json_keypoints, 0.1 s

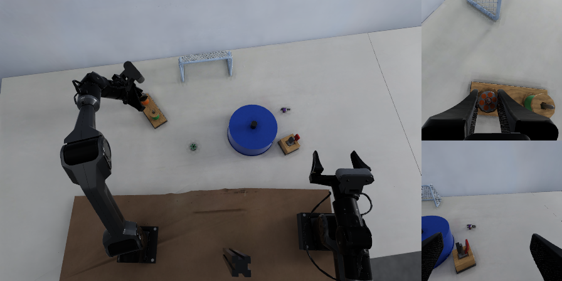R 187 -312 212, 96 -7 -27, -8 -100 -1, 100. L 497 268 76, 30 -42 -85, -81 -58 0, 22. Camera -11 44 991, 33 -1 -95, -7 -100 -1
{"right": {"points": [71.4, -303.2, 244.2, 191.4, -251.9, 213.2, 182.2, -371.3, 211.4]}, "left": {"points": [460.6, 318.7, 177.9, 479.9, 255.6, 75.5, 514.3, 280.3, 75.5]}}

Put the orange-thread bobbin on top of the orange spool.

{"right": {"points": [71.4, -303.2, 244.4, 191.4, -251.9, 213.4, 182.2, -371.4, 211.7]}, "left": {"points": [460.1, 317.3, 175.9, 484.2, 257.5, 73.4, 509.9, 276.0, 73.6]}}
